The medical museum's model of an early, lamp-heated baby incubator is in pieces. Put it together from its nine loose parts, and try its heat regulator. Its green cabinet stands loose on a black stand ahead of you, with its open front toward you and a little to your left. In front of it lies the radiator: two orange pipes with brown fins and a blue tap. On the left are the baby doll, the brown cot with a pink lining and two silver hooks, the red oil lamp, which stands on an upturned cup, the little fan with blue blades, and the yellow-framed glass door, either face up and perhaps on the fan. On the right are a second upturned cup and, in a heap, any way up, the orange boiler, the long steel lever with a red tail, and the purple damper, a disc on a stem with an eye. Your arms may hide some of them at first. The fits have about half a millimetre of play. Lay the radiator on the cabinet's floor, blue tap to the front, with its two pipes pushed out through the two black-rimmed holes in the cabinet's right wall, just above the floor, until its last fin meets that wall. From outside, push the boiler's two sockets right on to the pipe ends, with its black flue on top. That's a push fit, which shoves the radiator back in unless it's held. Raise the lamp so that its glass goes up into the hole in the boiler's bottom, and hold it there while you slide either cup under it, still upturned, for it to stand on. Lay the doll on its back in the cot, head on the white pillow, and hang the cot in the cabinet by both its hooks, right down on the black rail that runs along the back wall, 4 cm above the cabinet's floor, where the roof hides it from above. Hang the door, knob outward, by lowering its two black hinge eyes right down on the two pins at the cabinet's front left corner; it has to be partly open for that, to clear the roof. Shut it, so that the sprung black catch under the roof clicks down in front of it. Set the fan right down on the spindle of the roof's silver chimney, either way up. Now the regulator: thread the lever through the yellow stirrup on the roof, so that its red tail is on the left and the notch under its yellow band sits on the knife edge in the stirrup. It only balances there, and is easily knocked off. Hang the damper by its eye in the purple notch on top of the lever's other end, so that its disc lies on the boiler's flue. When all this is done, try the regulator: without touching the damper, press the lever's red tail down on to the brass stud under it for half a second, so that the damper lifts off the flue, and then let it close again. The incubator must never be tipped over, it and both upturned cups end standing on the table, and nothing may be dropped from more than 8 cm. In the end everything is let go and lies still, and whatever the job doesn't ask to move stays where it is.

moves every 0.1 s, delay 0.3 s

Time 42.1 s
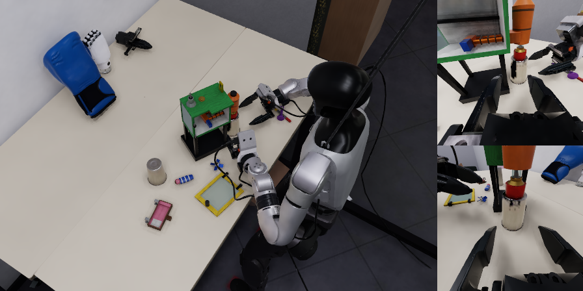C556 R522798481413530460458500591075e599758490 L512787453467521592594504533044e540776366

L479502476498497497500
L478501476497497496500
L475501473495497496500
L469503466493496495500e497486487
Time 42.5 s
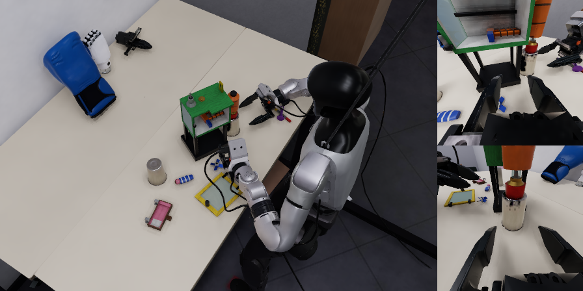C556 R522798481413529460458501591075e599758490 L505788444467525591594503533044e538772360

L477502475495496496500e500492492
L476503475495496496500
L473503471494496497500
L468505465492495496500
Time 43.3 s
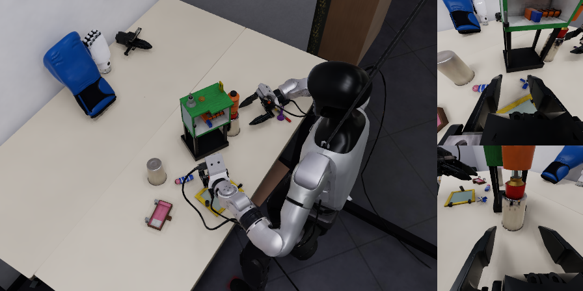C556 R522798481413529460458501591075e599758490 L490790427465540585593501538044e536764354

L478507480494497498500
L482507483494498498518
L485506486494498499518
L486505488495498499511
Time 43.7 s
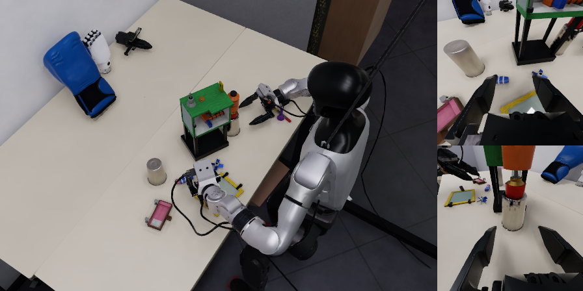C556 R522798481413529460458501591075e599758490 L483793422466547581592500539061e532762355

L488504489496498499500
L488503490497499500500
L489502490496499500500
L488501490497498501500
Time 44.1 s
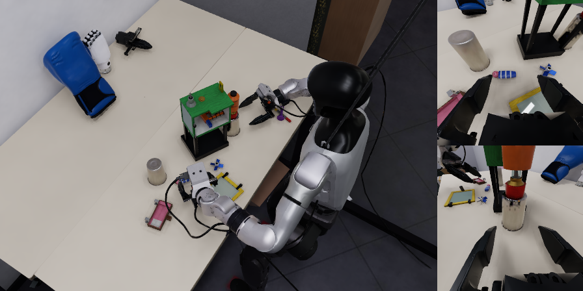C556 R522798481413529460458501591075e599758490 L480796419467553578592500539079e530761356

L489500491497498500500
L491499492
L494498494
L495497494
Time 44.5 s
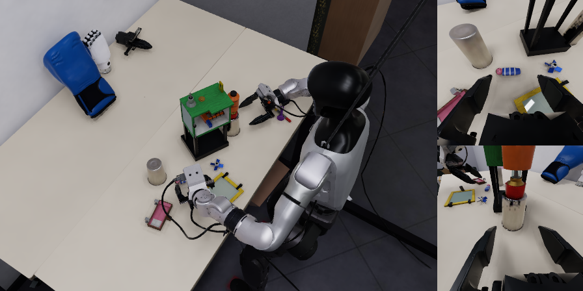C556 R522798481413529460458501591075e599758490 L478797417468556577592500538079e529761357

L494496494
L494496494
L494496495
L495497496
L497497498
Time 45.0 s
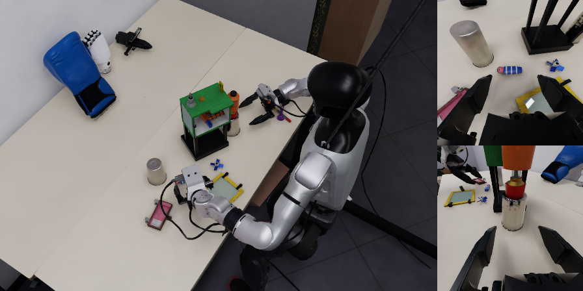C556 R522798481413529460458501591075e599758490 L477798417468557576592500538079e528760357

L498498499
hold
hold
hold
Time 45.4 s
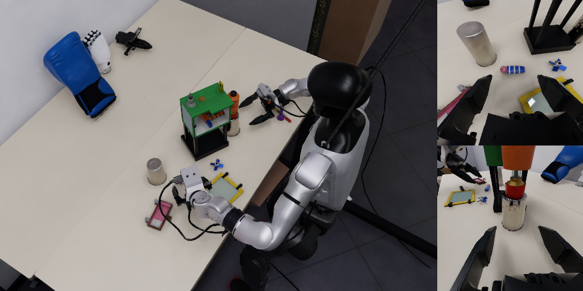C556 R522798481413529460458501591075e599758490 L476797416467557575592501540079e528760357

L497511509
L493522516
L494521514
L495521513
L495517515
L496514516
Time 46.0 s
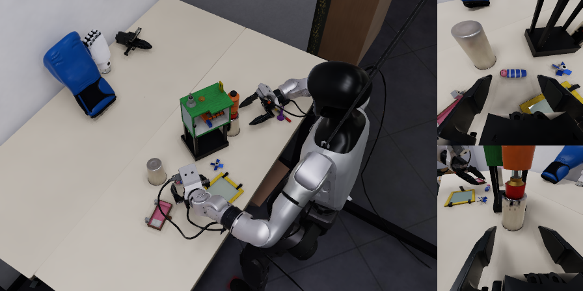C556 R522798481413529460458501591075e599758490 L474800419467556576592500540079e527762360

L499510507
L501505504
L502502504
L502500505
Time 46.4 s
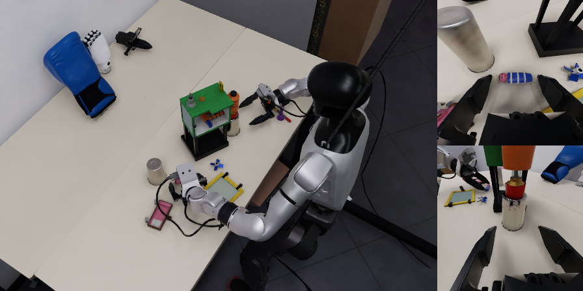C556 R522798481413529460458501591075e599758490 L472805423466557575591500541079e525765365

L502500504501502501460
L502500504501502501460
L501500503500501501460
L501501502500500500460
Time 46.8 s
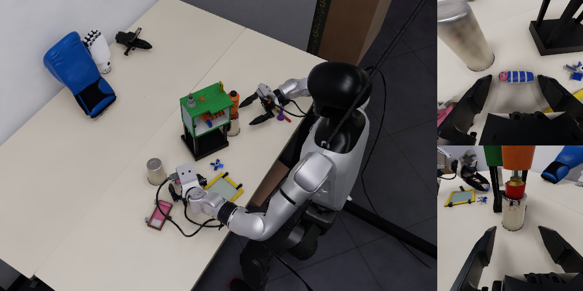C556 R522798481413529460458501591075e599758490 L472806423466557575591500541073e525765366

L501501502500500500460
L501500501500500500460
L501485500
L501470500
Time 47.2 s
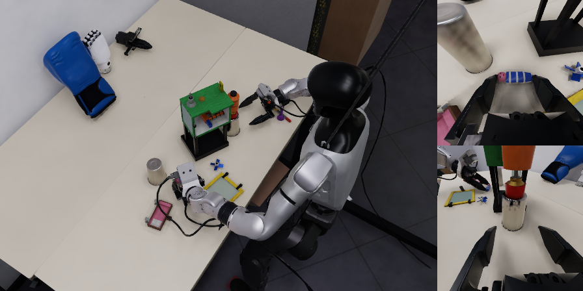C556 R522798481413529460458501591075e599758490 L472806424467556576592501540061e525765366

L499473499
L499486500
L499495500
L498496500
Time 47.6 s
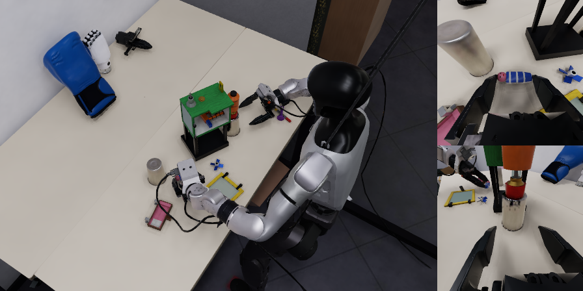C556 R522798481413529460458501591075e599758490 L473801424467557575592502539061e524764365

L498496499
L497497499
L498497499
L499498499
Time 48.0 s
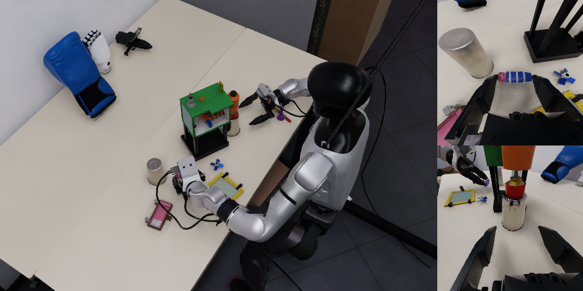C556 R522798481413529460458501591075e599758490 L473799424468557575592501539061e524763364

hold
hold
hold
hold
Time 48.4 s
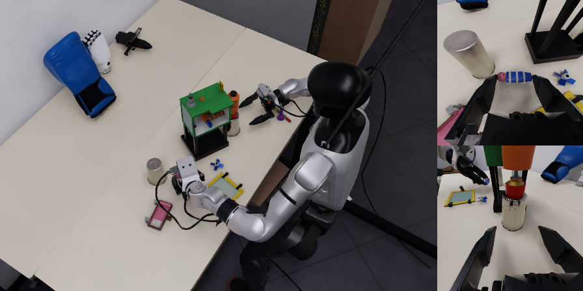C556 R522798481413529460458501591075e599758490 L473798424467556576592501540061e524763364

L494499486500493497490
L488497472500486494490
L484495463501480494490
L484494463501478496490
L484495465501478499490
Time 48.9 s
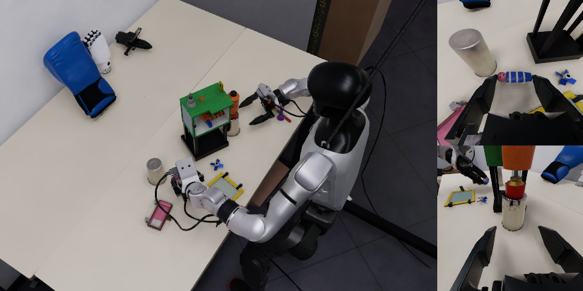C556 R522798481413529460458501591075e599758490 L471798421464557574590500544061e525762363

L483496466500478501490
L483497468500477502490
L484499471500478502490
L490500482501485501490
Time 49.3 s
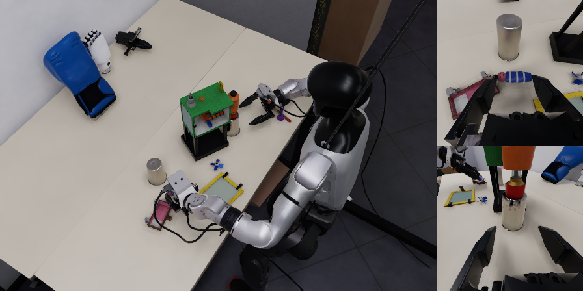C556 R522798481413529460458501591075e599758490 L466798408449559562576496565061e528761358

L490501485501487501490
L490502486501487501490
L491504486501487500490
L494504489500491500490
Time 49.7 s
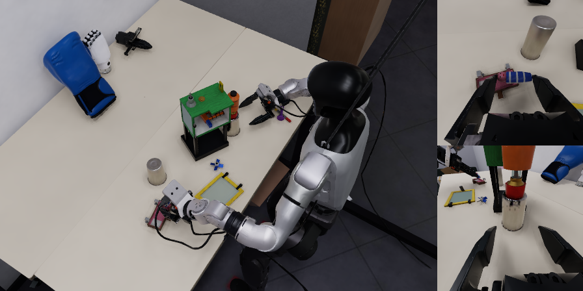C556 R522798481413529460458501591075e599758490 L461797399435558549559498581061e530763357

L495504492500492500490
L495504493500492500490
L495504493501492500490
L495503493500492500490
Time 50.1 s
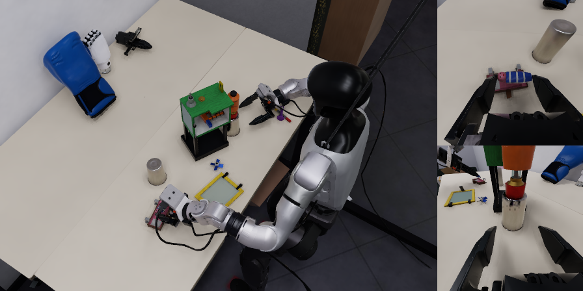C556 R522798481413529460458501591075e599758490 L458797395428557540548498588061e531764358

L495503493500492500490
L495502495501493500490
L497502497501496500490
L499502499
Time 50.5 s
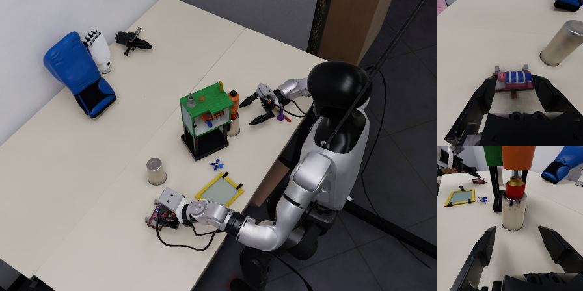C556 R522798481413529460458501591075e599758490 L456798392425557533539498592061e531766359

hold
hold
hold
hold
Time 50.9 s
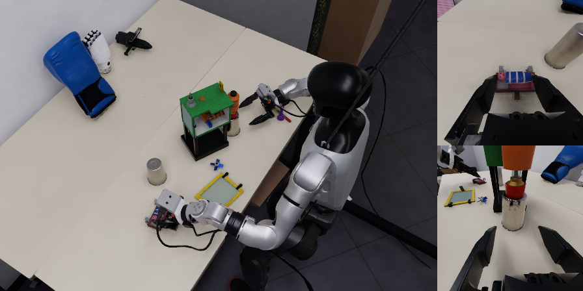C556 R522798481413529460458501591075e599758490 L455799391423556530535497594061e531766360

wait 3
L501505501
L500507501
L501509501
L500507500
L500507501
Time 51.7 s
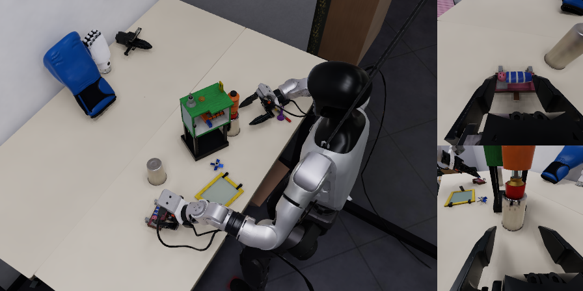C556 R522798481413529460458501591075e599758490 L455799391423556530534497594061e531767360

L500508500
L500508501
L500504501
L500502501
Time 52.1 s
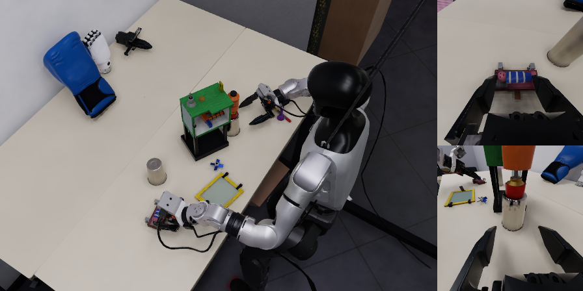C556 R522798481413529460458501591075e599758490 L455802391423556530534497594061e531768361

L500499501499501500514
L500500501499501500511
L500500501499500500509
hold
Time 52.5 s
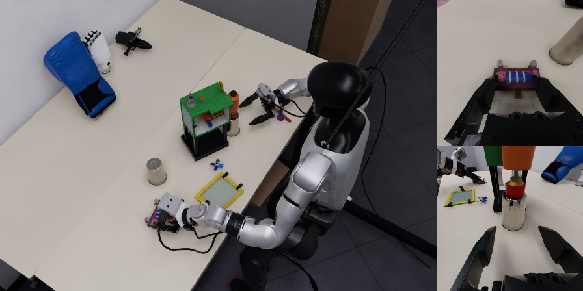C556 R522798481413529460458501591075e599758490 L455804391423556529534497594061e531768361

hold
hold
hold
hold
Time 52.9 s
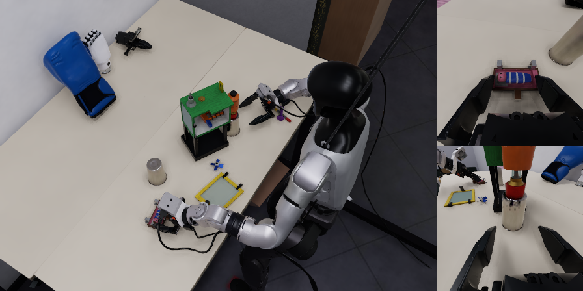C556 R522798481413529460458501591075e599758490 L455804391423557529534497594070e531768361

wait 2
L505493498
L509487496
L513481495
L512478494
L514487495502500504488
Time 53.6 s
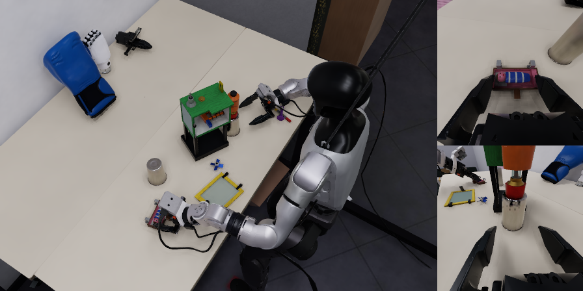C556 R522798481413529460458501591075e599758490 L456803391423557529534498594070e532768361

L515496495503500508488
L514502497504499511481
L510500497503499512487
L507499498502500510493
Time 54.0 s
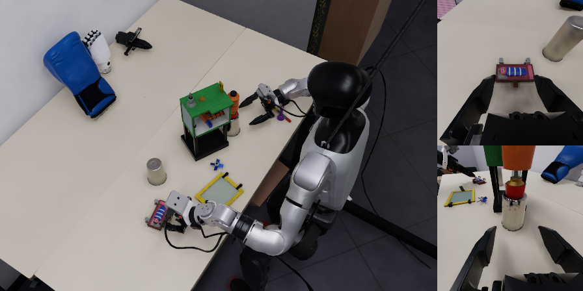C556 R522798481413529460458501591075e599758490 L462799389423556529535498594063e536767356

L505499499501500506500
L505500499501500504487
L507502498501500504487
L509504497501500505492
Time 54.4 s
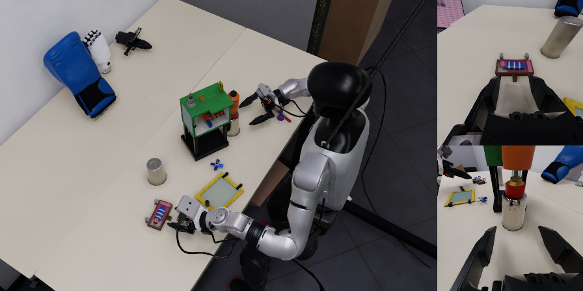C556 R522798481413529460458501591075e599758490 L465799388416546530533500594048e544770355

L509504497501500505500
L507503498501500505500
L505502498
L503502499
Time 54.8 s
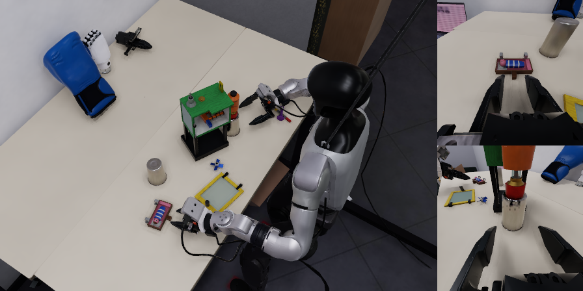C556 R522798481413529460458501591075e599758490 L467800388414541530533500594035e547771354

L502503498
L502504498
L502504497
L502503498
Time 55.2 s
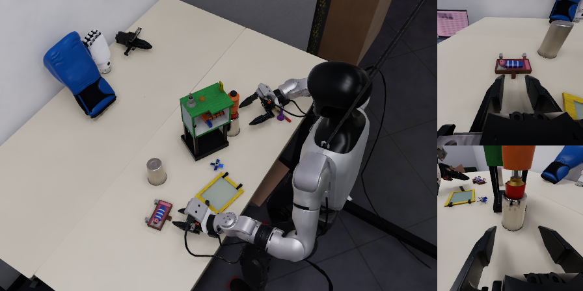C556 R522798481413529460458501591075e599758490 L468800388412537531534501594035e549772355

L502502499
hold
hold
hold
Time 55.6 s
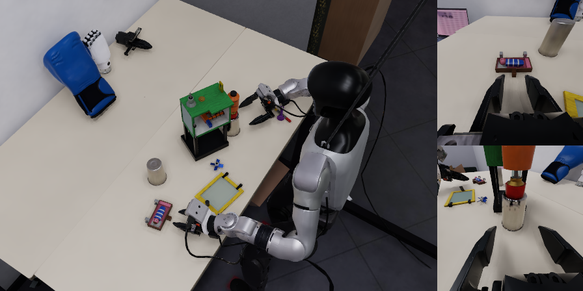C556 R522798481413529460458501591075e599758490 L469800387413538531533501594035e550772355

hold
L493508504
L485516507
L479519507
L480517505
L487511503
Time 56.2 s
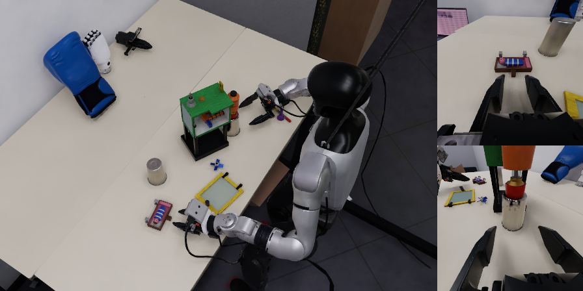C556 R522798481413529460458501591075e599758490 L468802388412537531533500594035e549772356

L495507501
L499503500
L499500501500501500466
L499499501500501500466
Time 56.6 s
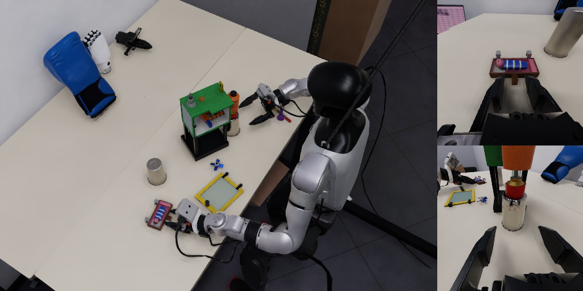C556 R522798481413529460458501591075e599758490 L462806390412538530533501594035e543774361

L499499501500500500480
L499499501500500500491
L499499501500500500491
L499499501500500500491
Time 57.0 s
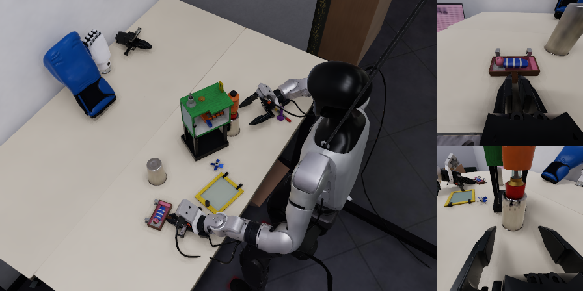C556 R522798481413529460458501591075e599758490 L462807390413538531534501594010e543775361

L499484500
L500469499
L500472500
L500485501
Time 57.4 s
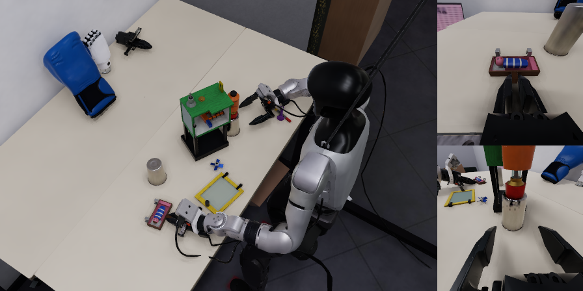C556 R522798481413529460458501591075e599758490 L462807391413538531534501594010e543774360

L500497500
L499498498
L499498498
L499498498
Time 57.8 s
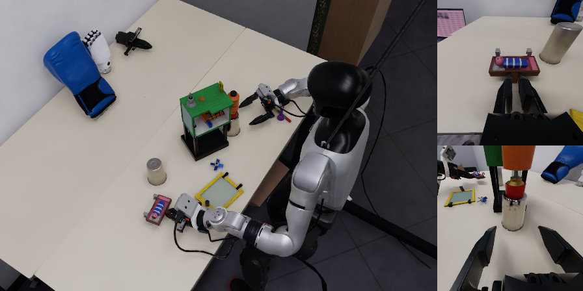C556 R522798481413529460458501591075e599758490 L462800391413539531535501594010e543772358

hold
hold
hold
hold
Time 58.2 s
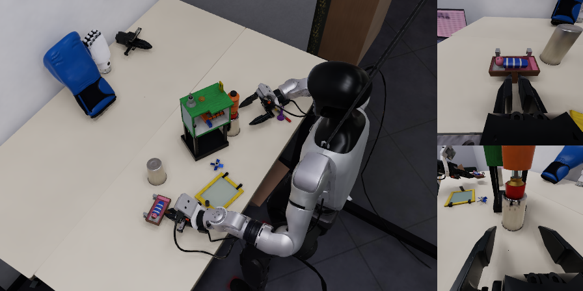C556 R522798481413529460458501591075e599758490 L461799391413538531534501594010e543772358

L516489513501507500491
L531477527502515501491
L541467538503520502491
L542463542503521502491
L543464542503521502491
L543465541503521501491
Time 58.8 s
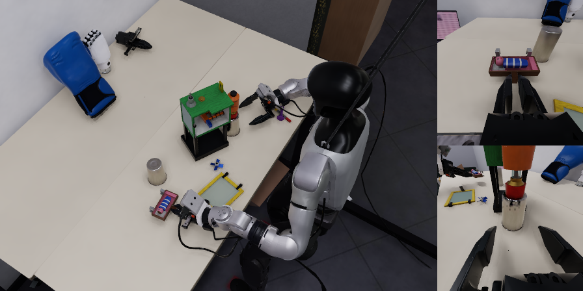C556 R522798481413529460458501591075e599758490 L468795395416538539543501590010e545770354

L538470536502520501491
L533475531501520501491
L524485521500515500491
L522487520500516500491
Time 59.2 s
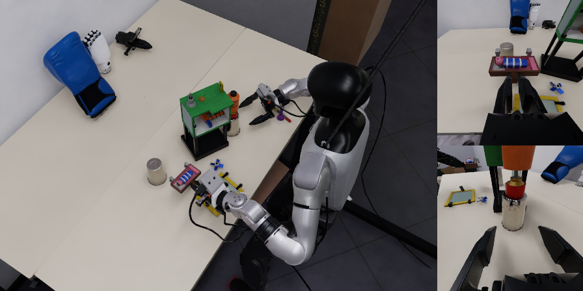C556 R522798481413529460458501591075e599758490 L482783409428535560564500577010e548765350

L522488521499518500491
L523485524498521501491
L522486524497521500491
L519487522497521499491
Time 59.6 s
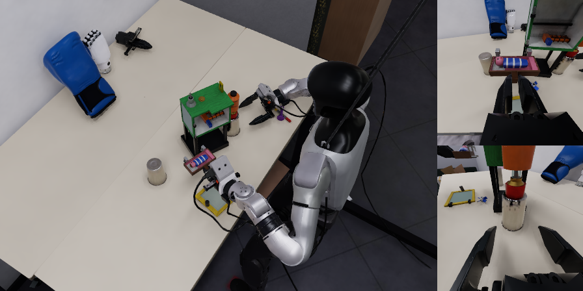C556 R522798481413529460458501591075e599758490 L491776417442534574579501561010e545762348

L516489520498521499491
L506492516499521497491
L495494512499520495491
L492497520500507495491
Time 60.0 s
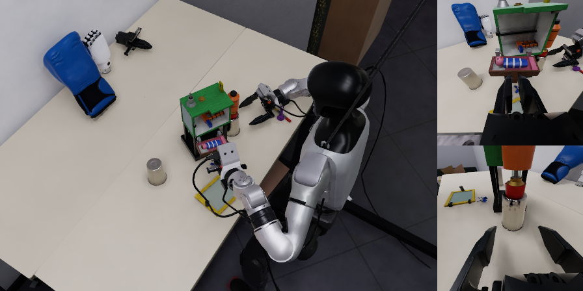C556 R522798481413529460458501591075e599758490 L499770426463536586592505538010e537757349

L493501528500493496491
L500506522500491495491
L501509520498489496491
L497507519499486497491
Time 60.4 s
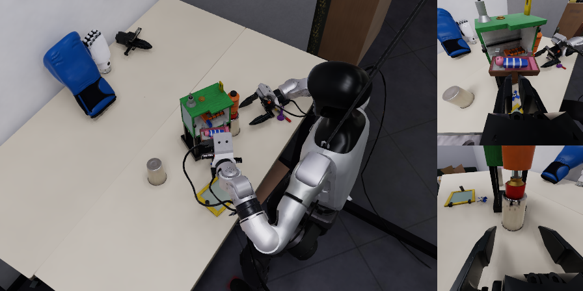C556 R522798481413529460458501591075e599758490 L498766434479536591598504521010e529754353

L498503522500487498491
L499506512499492498491
L498505510499493498491
L496503510499493499491
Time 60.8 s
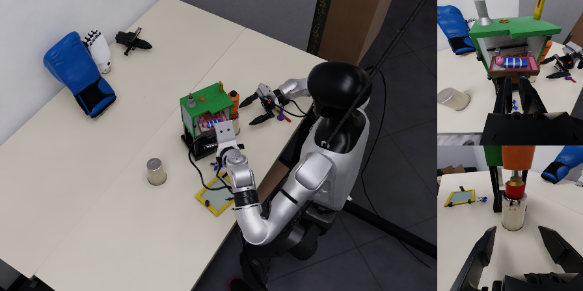C556 R522798481413529460458501591075e599758490 L498766442468536588594501534010e524759361

L496501513500493499491
L495503510499494499491
L496503509500494499491
L496502509500495499491
